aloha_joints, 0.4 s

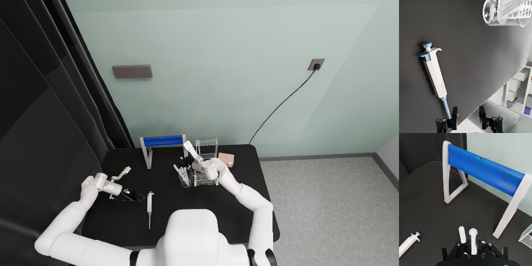R joints 59 23 -52 -100 80 55 -29, 531 71 287, 60 61 -52, 69 -72 -4, 7. L joints -110 73 132 -81 -98 68 -45, 358 325 142, -5 -70 -71, -2 -71 71, 35. Camera -87 -31 1228, 66 0 -75, -2 -100 -1
[-1.921, 1.279, 2.298, -1.416, -1.715, 1.188, -0.783, 0.49, 1.029, 0.395, -0.904, -1.746, 1.390, 0.963, -0.498, 0.09]

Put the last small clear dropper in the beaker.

[-1.921, 1.279, 2.298, -1.416, -1.715, 1.188, -0.783, 0.50, 1.015, 0.400, -0.945, -1.709, 1.358, 0.943, -0.464, 0.08]
